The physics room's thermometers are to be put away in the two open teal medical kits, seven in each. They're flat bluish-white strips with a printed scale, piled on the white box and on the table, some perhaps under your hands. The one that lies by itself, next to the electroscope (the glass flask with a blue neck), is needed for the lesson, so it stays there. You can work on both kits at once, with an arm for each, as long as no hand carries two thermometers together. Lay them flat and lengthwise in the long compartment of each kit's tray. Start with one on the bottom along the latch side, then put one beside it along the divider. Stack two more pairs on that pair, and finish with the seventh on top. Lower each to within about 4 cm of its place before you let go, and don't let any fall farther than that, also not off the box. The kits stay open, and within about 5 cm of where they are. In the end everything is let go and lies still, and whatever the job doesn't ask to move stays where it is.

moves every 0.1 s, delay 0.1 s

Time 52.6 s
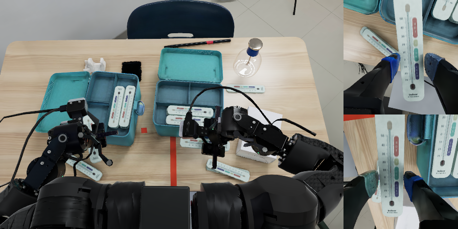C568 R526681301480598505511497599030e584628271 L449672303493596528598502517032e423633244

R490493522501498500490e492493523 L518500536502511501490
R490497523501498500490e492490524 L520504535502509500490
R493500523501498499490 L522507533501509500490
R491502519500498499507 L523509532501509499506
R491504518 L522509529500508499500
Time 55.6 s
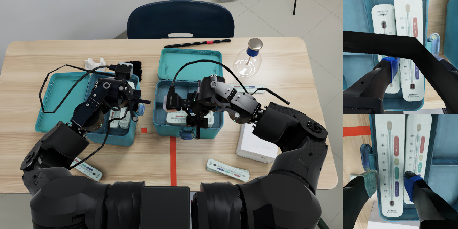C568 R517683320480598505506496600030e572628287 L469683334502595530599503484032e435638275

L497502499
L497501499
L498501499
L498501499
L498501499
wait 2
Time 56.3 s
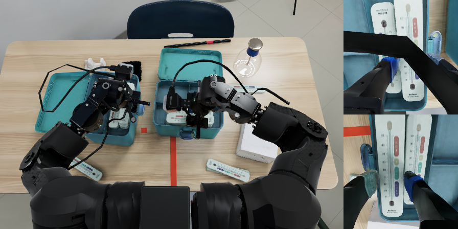C568 R517683320480598505506496600030e572628287 L468683333502596529598503482032e435637275

hold
hold
R500500500500500500514 L500500500500500500514
R500500500500500500510 L500499500500500500509
R500500500500500500505
hold
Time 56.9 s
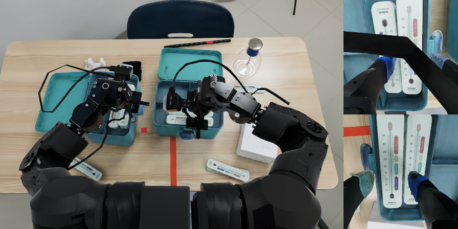C568 R517683320480598505506496600041e572627287 L468683333502596529598503482041e435637275

hold
hold
R504497495 L491495492500496499500
R508493490 L481490484500491499500
R513492482500503499514 L473491478499486500514
R516493477499506499514 L470493476499483500514
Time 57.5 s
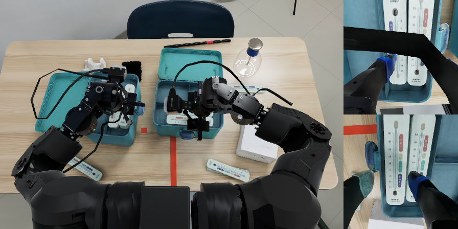C568 R518681318480598506505495600044e574627285 L463681330500596529600503491044e431636271

R510496480498503500508 L479497482499489500508
R511499480499503500500 L478499481499489500500
R515501474499506500500 L475499478499484499500
R512502478498504500500 L479500483499488500500
R511504479499504500500 L479502482499489500500
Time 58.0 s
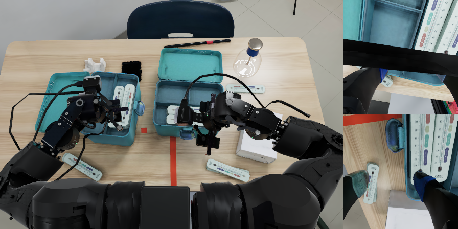C568 R525679308481598506513497599054e582625278 L451679320494596528599502516054e425634261

R514507476499506500500 L475501478499485500500
R512506478498504499500 L482504480498488499500
R512508480498504499500 L485508478498488498500
R515511477499505500500 L479507477499484498500
R513510480498504499500 L484506481499487499500
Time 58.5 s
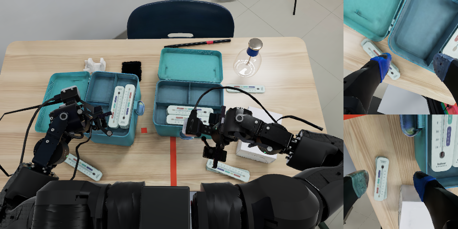C568 R530682300481598508521496598054e587623271 L440679312487596527592502538054e426637250

R514511481498504499500e507499480 L485509478498488498500
R516514480499505500500e508497477 L480509477499484498500
R514511482498504500500 L484508481499487499500
R515512486498504499500 L487512480498487498500
R518517487499506500500 L483515477499484498500
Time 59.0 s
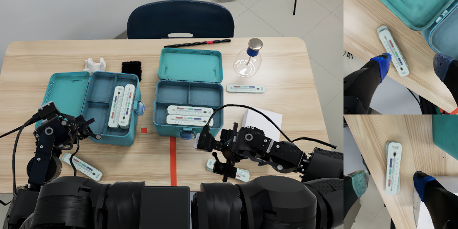C568 R537688291482598507527498596054e592620262 L430682303483596523581501558054e431641239

R517514488498505499500 L486512481499487499500
R520516489497505498500 L491520479498487498500
R520519491499505499500 L491526479500483498500
R519516491498504498500 L495521481499487498500
R512513493498503499500 L506521487499489497500
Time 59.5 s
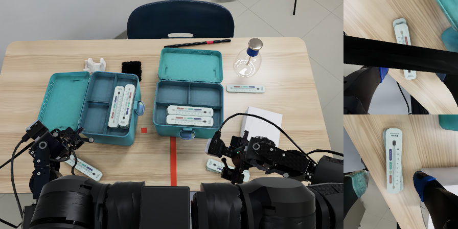C568 R545695289483598508535498594054e594618258 L424689295479596518565500576054e440644232

R507512497 L507521492500488499500e535517501
R507512496e498507494 L511522493499488498500e537516504
R504509496e498506494 L511516497500491497500
R501507498 L507513500501495498500
R501507499 L502512500e521507505
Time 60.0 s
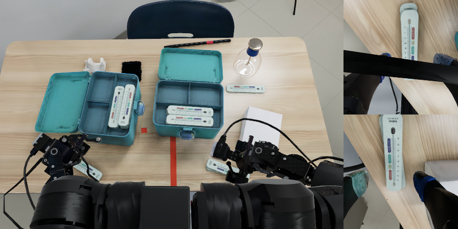C568 R549700287484598507537499593054e593619256 L426698291477596514552500585054e452650232

R501506498 L503511500e522507507
R500506497 L505510501501498498500
R500506498 L504509501
R500505498 L501508500
R501505497 L502508500e513504506
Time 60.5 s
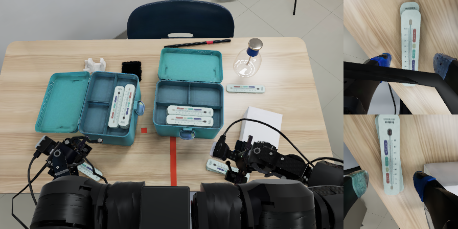C568 R549703288484598508537498593054e593620256 L426703291477596514551500586054e458652234

R500504497 L502506501e514504507
R500503497 L504503501
R500501497 L503501501
R501501497
R500501497
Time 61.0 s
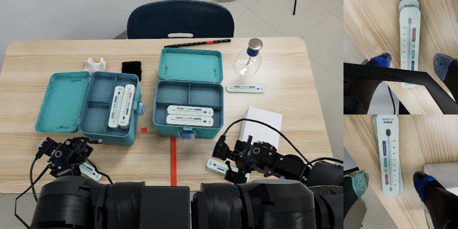C568 R549704288484598509537498593054e592621257 L427704291478597514551499586054e462652235

R500501497
R500501497
hold
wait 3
R499508500501500502500 L500509499
R498517500502500505500 L501518498
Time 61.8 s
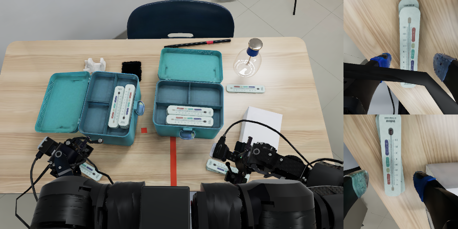C568 R549704288484598508537498593054e592621256 L426705291477596514551499586054e462653235

R499521498501500506500 L504522496499499499500
R500521497501500504500 L504521498
R501516498 L503517499
R500512498 L503513499
R500506501 L502507500
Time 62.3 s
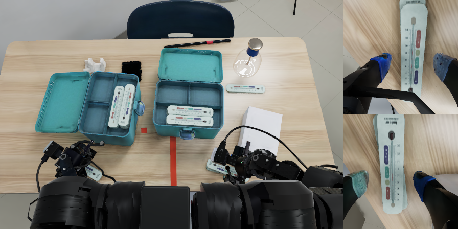C568 R548713287477597511537499593054e591625256 L427713290476596514550500586054e464653236

R500503500 L502503500
R500501501500500501464 L501500501500499499464
R499500500500500501464 L501500500500499499464
R499500500500500500478 L501501500500500499478
R499500500500500500489 L501501499500500499489
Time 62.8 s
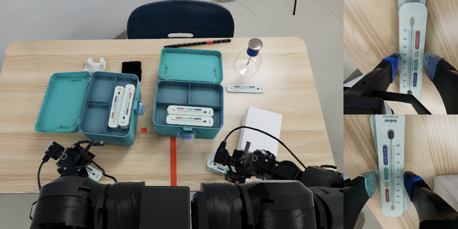C568 R549714287477597511537499593030e590625256 L427714291476596514550500587030e464653237

R500500500500500500489 L501501499499500499489
R499500500500500500489 L501501499499500499489
R496489499 L503485497499506499490
R494478498500499500490 L504470494499512499490
R490467500501496501490 L500461495500517502490
R492463502501495499490 L498462494499519504490
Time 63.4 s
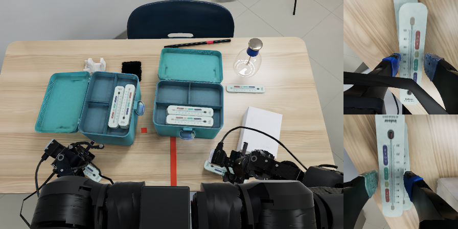C568 R546709285476597508534501594030e591624256 L429708290482597515558498581030e462652234

R487460508502495499490e505489497 L500461496499520503490
R485460513503495500490e503494499 L502460498500520503490e471487484
R483462518502495501490 L504459503500520503490e465486490
R484465520502494499490 L505459504499521503490
R484468530504495499490 L508459512500521503490
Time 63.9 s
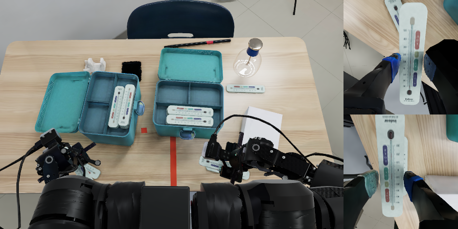C568 R540692288478597506527500596030e593620257 L432689289487597519582500557030e449646228

R480471531503494501490 L511459518500521503490
R483477532503495500490 L510468522499522505490
R485483531503496500490 L510475528500519506490
R489488527502497500490 L512481528501515504490
R490490526502498500490 L511487532502514504490
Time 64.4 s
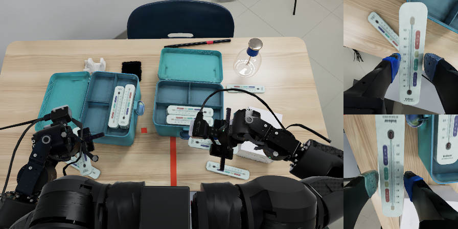C568 R532681300478597506518498598030e588626266 L440674298493598521596501529030e424633238

R490492527501498499490 L513493535501513502490
R489493528501497499490 L515494538502512501490
R493495518e495491520 L508493528503507501490
R494497517501498500490e497488519 L510498527503507501490
R493500521501497499490 L514505530501509501490e508504529
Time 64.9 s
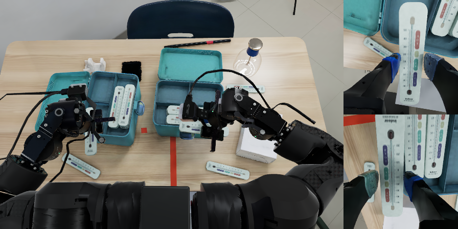C568 R526678311477597506513497599030e581627276 L446673311495597522599503511030e421630255

R492500527501498499490 L519507535501510500490
R493499517 L512500527503506499490
R494501517501499499507e492492516 L513503526503506499508
R493503519501497499500e490491518 L514509526501507500500e510501523
R492502521 L517510526501507500500e511499524
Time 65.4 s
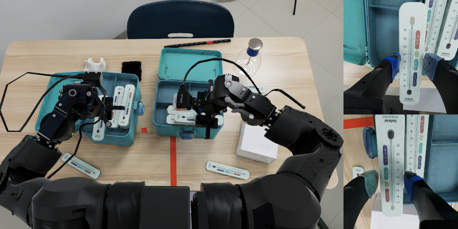C568 R522679320478597506509496599030e577626283 L452677323498598521600503498030e425633266

R494502517500499499500 L513506523502506500500
R497500510 L508502515502503500500
R498501508 L507503511
R498502508 L507504511501502500500e503496510
R496501508 L507505511e502495511
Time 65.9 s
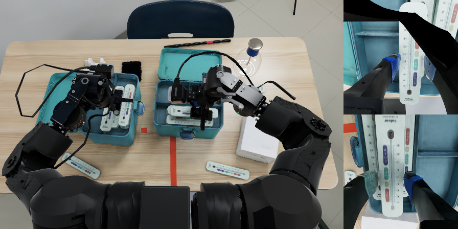C568 R519680325479598505508497600030e572625288 L456680331499598522600503491030e429633273

R497500508 L505503510
R498500507 L504502509
R499500506 L505502508501502500500
R499500506 L505502507
R498500507 L504502508
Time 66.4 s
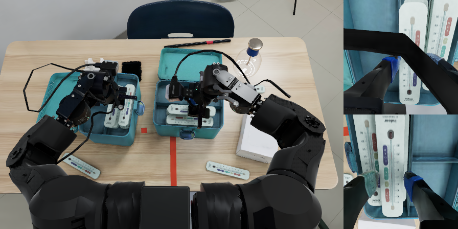C568 R518682327479598504508497600030e570626289 L458683334500598522599503490030e431632277

R499499506 L504502506e500495506
R500498504 L502501504e498494505
R501498503 L499499503
R500498502 L497498503
R500498503 L498499501
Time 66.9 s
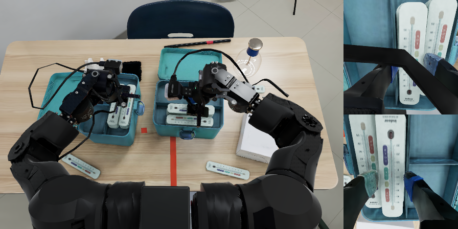C568 R517682328479598504508497600030e569626290 L460683336500598522599502488030e431631279

R501498503
R501498502
hold
hold
hold
R500500500501499500514 L500500501500500500514
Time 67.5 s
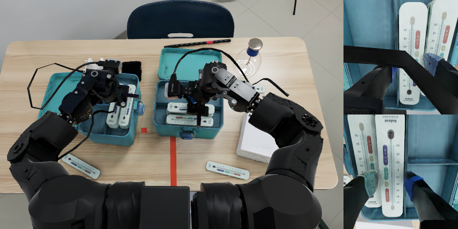C568 R517681329478598505508496600030e569626290 L460683336500597522599503489030e431631279

R500500500501499500510 L500500501500500500510
R499500499500500500505 L501499500500501500505
hold
hold
hold
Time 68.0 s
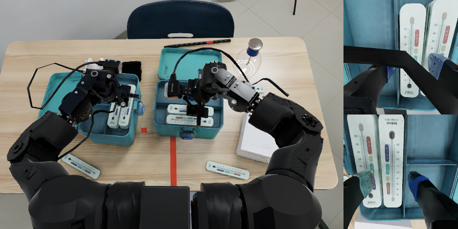C568 R517681329478597506507496600040e570626290 L460683336500597522599503489040e431631278

R503497494 L492495491500496500500
R507493488 L484490482500492500500
R513491482499502500506 L476491474500487500523
R515491477499503501506 L472494472500483500523
R511495481 L479498479499489501513
R511497480500502500500 L479499479500489501500
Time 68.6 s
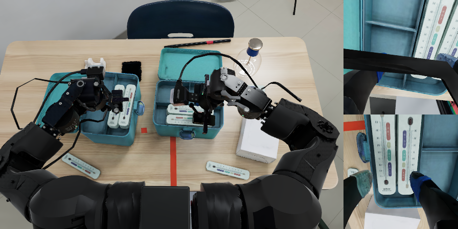C568 R522678322478597506508496600045e576624286 L451679327496597523600503508062e424629270

R514499475499504500500 L476499476501485500500
R512500479 L479500479499489500500
R512503479499502501500 L479504476498488500500
R514505475500503502500 L477504473499484500500
R513506480 L484507477499488499500
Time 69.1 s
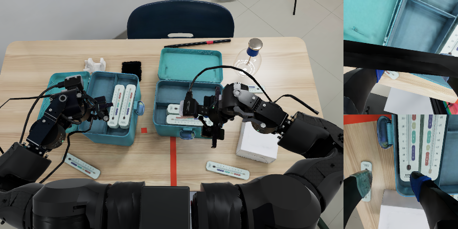C568 R527678311477597506512497599045e583622278 L440677319489596524595503530062e421630259

R511508481499503500500 L488512473497489498500
R512512478499503501500 L481509472499485499500
R511511480 L485507478499488499500
R512513481499503500500 L487512474498488499500
R512518479500504500500 L482512473499484499500
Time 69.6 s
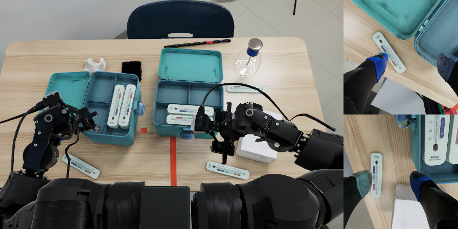C568 R533682303476597507516497599045e590620269 L432680309485596522586502551062e426637246

R510516480498502500500e505501483 L487511477499488499500
R509517482498502500500e503503485 L489515476499488499500
R509520484499504501500 L485518475500484499500
R509517485498503500500 L489515479499487499500
R510520487499503500500 L495521479499487499500
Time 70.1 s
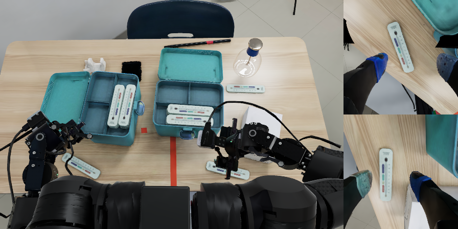C568 R537690295475596507520498598045e592620262 L425685299481596519572500569062e434642235

R510526486499503500500 L495528480500484499500
R510522486497503499500 L499524482499487498500
R506516491 L506522488499489498500e532515497
R503514496e497509493 L507521493500488500500e536516502
R504514496e497509493 L513522495501488498500
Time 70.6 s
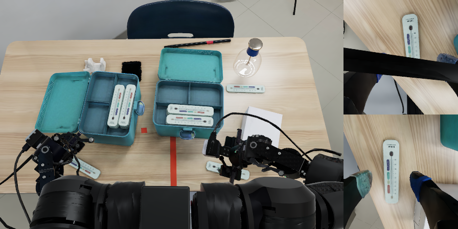C568 R541699290475597507523499597045e592620259 L423695292477596514556501583062e445647231

R501510497500502501500 L510516497501491498500
R501509499 L505513498500496499500
R501508498 L501512499e521507507
R500507499 L500511499e522507508
R500506499 L503510500500497498500
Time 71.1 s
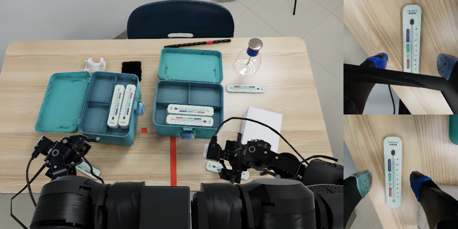C568 R542703289475597507524499597045e591623258 L425702291477596513549500587062e456651233

R500506499 L503508500
R501506499 L500508500
R500506499 L500508499e512503505
R500505498 L501506499e512503505
R500503498 L502503500
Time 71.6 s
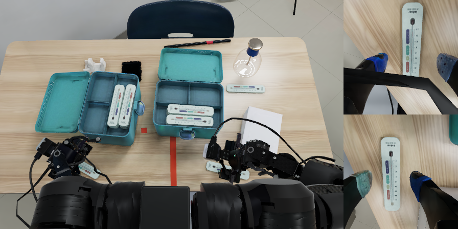C568 R542705290475596508525498597045e590624258 L425706291477597513548499588062e461653236

R501502499
R501502499
R500502499
L499501498
hold
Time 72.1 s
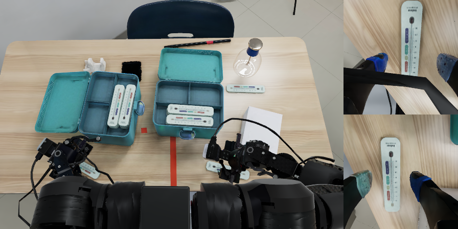C568 R542706290475596508525499597045e590625258 L426706291478597513547499588062e462653236

hold
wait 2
R500509499 L500509499
R499517499 L501518498
R499521498 L504522497
R498520498 L505521498
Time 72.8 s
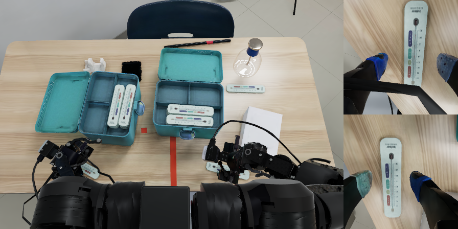C568 R542710290475596508525499597045e589627258 L425711290476596512547500588062e463653237

R500516499 L503515500
R500512499 L503511501
R501506500e496506496 L501505503
R500502499e498504496 L502502502
R500500501499500500473 L501500502501500500460
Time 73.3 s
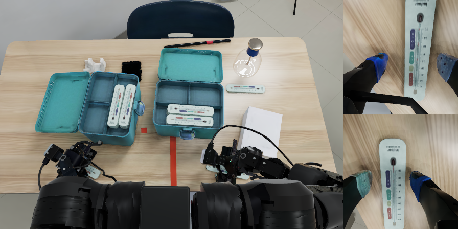C568 R541717289475597507525499597045e586631258 L426717289477597512547500588062e464653238

R501499502500500499473 L501500501501500500460
R501499502500500499485 L501500501501500500470
R500499501500500500489 L500500501500500500488
R501500501500500500489 L500499501500500500489
R500500501500500500489 L500500500500500500489
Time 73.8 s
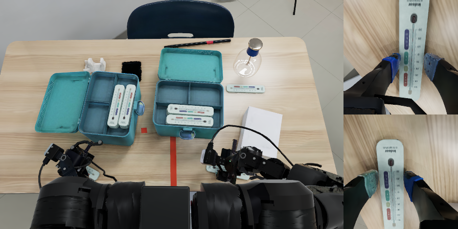C568 R541717289475597507525499597030e586631258 L426717290477596513547500588030e464653237

hold
R496490501 L501483497500506500490
R493480501500499500490 L502467495500512500490
R486468505502497501490 L500459493500518502490
R487463508502497500490 L499460492499520503490
R483461510502497502490 L501460493499520503490
R484462511502496502490 L502459496499520503490e471486481
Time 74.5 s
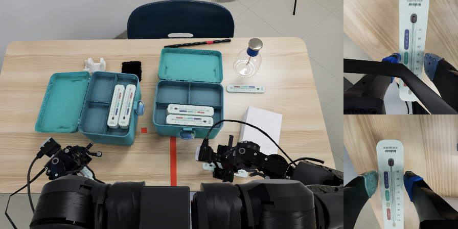C568 R536705289476597505522500598030e588629259 L428701288482597518567499574030e459650230

R484463513502496501490 L506457500499520502490e465485486
R484464515503496501490 L506456503499521503490
R482465518503496501490 L510456510500521503490
R481467520502496501490 L514457516501521503490e426459512
R481473522503497502490 L514466519499522505490
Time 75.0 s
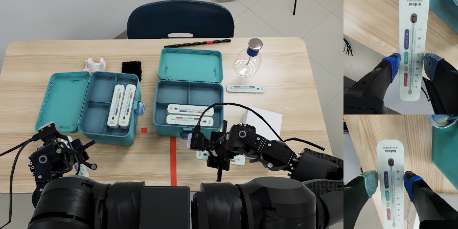C568 R530688294476597505517499599030e587627263 L435680291490597524587497549030e442643227

R484479522503497502490 L512475523499519506490
R486482519502497501490 L515478526500516504490
R487486522 L515484531501515503490
R487490523501498500490 L516490534502514503490
R488492523 L517493536502511502490
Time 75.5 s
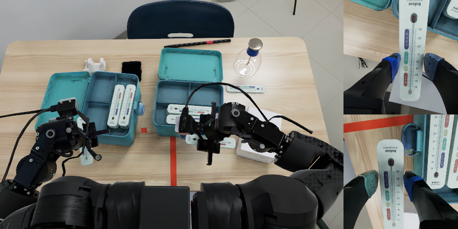C568 R522679304475597506512497599030e582630272 L444671302494597524598501520030e421630243

R491494516e495492518 L511492526503507501490
R492498516501499501490e496489518 L510496527503507502490
R491501518501497500490 L515505529501508501490
R490502522 L520507534502510500490
R490500515 L515502525502506500490
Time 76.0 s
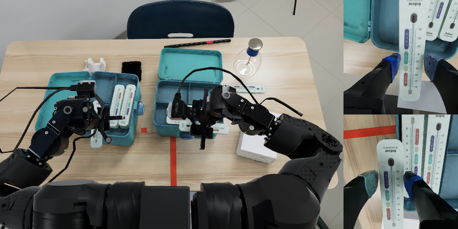C568 R518678313475597506510496599030e577628281 L451672314496597525600503505030e421631258

R491503515500499501507 L516506523501505499507
R490506517500498501500e490495514 L516511526501507500500
R490506517501498501500e489495514 L517513525501506500500e512503522
R494505515 L516510521501505500500e509499519
R496503508 L508504512501503500500
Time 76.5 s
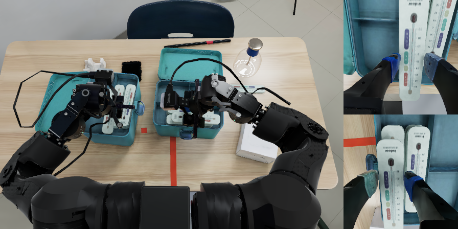C568 R513680320473596506507496600030e572628287 L458678325498597525600503494031e428634269

R496502506 L507504510
R496503506 L506507509501502500500
R495503506 L507508509
R496502505 L506506507
R497501504 L505505506e502496508
